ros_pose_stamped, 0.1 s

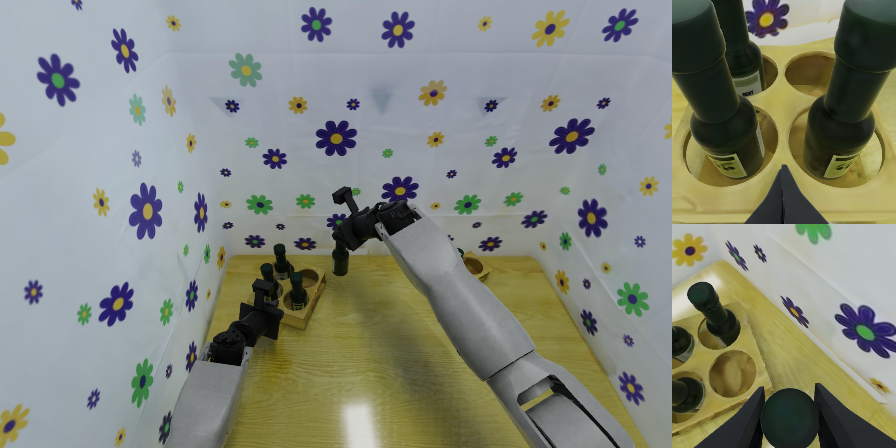R 771 46 218, 51 55 -66, 73 -68 0, 31. L 653 212 76, 84 -30 -46, -34 -94 -1, 0. Base. Camera 156 62 808, 74 -1 -67, -1 -100 0
right_pose: {position: {x: 0.7714, y: 0.0462, z: 0.2178}, orientation: {x: -0.835, y: -0.363, z: -0.377, w: 0.167}}
right_gripper: {position: 0.0306}
left_pose: {position: {x: 0.6527, y: 0.2115, z: 0.0757}, orientation: {x: 0.840, y: -0.151, z: 0.515, w: 0.085}}
left_gripper: {position: 0.0000}
base: {forward: 0.0000, left: 0.0000, turn_left: 0.000}

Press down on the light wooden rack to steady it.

right_pose: {position: {x: 0.7657, y: 0.0748, z: 0.2159}, orientation: {x: -0.831, y: -0.374, z: -0.373, w: 0.172}}
right_gripper: {position: 0.0137}
left_pose: {position: {x: 0.6449, y: 0.2114, z: 0.0609}, orientation: {x: 0.849, y: -0.150, z: 0.500, w: 0.087}}
